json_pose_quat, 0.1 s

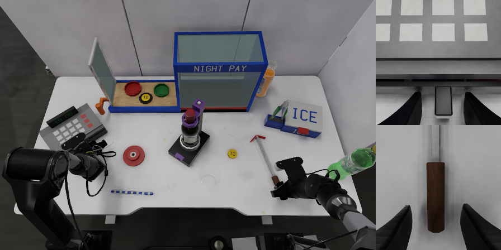R 187 -320 49, 23 7 -97, 26 -97 -1, 46. L 331 395 19, 56 48 -68, 65 -76 1, 39. Camera -4 -9 855, 47 2 -88, 2 -100 -1
{"right": {"position": [0.187, -0.320, 0.049], "rotation": [0.020, -0.984, -0.130, -0.117], "gripper": 0.046}, "left": {"position": [0.331, 0.395, 0.019], "rotation": [0.137, -0.858, -0.318, -0.379], "gripper": 0.039}}

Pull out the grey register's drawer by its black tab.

{"left": {"rotation": [0.140, -0.857, -0.318, -0.380], "gripper": 0.031}}
